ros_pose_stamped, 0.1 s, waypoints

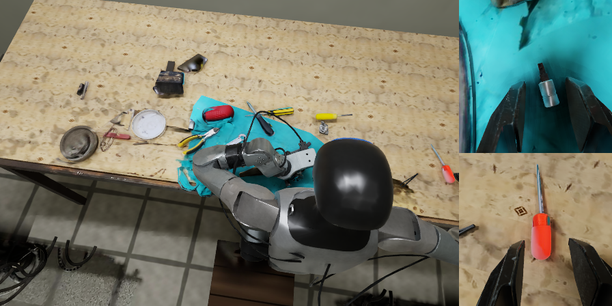R 217 -438 65, 63 16 -76, 26 -97 1, 34. L 179 11 11, 22 -55 -80, -93 -37 0, 30. Camera -138 174 860, 38 5 -92, 14 -99 0
right_pose: {position: {x: 0.2169, y: -0.4381, z: 0.0646}, orientation: {x: -0.931, y: -0.123, z: -0.342, w: 0.042}}
right_gripper: {position: 0.0338}
left_pose: {position: {x: 0.1786, y: 0.0108, z: 0.0112}, orientation: {x: 0.786, y: -0.532, z: 0.261, w: 0.176}}
left_gripper: {position: 0.0298}

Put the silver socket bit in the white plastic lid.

right_pose: {position: {x: 0.2189, y: -0.4350, z: 0.0787}, orientation: {x: -0.928, y: -0.114, z: -0.351, w: 0.053}}
right_gripper: {position: 0.0340}
left_pose: {position: {x: 0.1773, y: 0.0108, z: 0.0092}, orientation: {x: 0.785, y: -0.534, z: 0.259, w: 0.179}}
left_gripper: {position: 0.0284}
